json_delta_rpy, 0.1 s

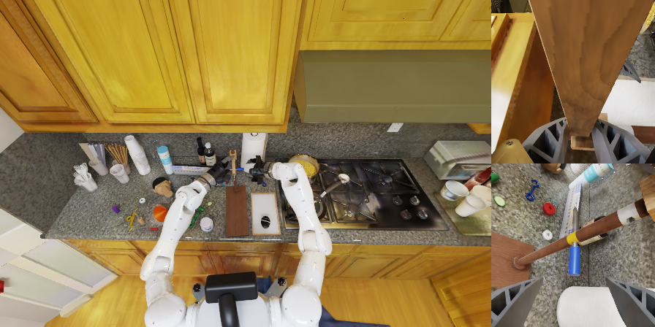R 657 -85 248, 57 59 -57, 71 0 71, 60. L 657 -8 342, 74 -67 1, 1 0 -100, 17. Camera -87 -37 1111, 67 -4 -74, -6 -100 -1

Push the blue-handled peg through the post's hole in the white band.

{"right": {"grip": 0.73}, "left": {"grip": 0.00}}
